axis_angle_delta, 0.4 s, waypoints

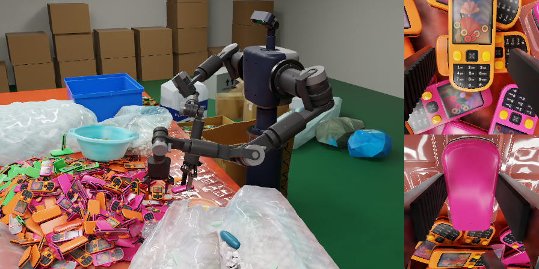R 456 125 38, 25 11 -96, -14 99 8, 43. L 590 153 49, -3 -38 -92, -96 26 -8, 62. Camera 946 1676 875, -32 -88 -34, -94 34 0

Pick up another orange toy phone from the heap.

right position: -0.1 0.1 -0.1; rotation: 0.58 -0.63 0.52 0.1; gripper: 3.2
left position: -0.3 -1.2 0.8; rotation: 0.62 -0.53 0.58 0.9; gripper: 5.7
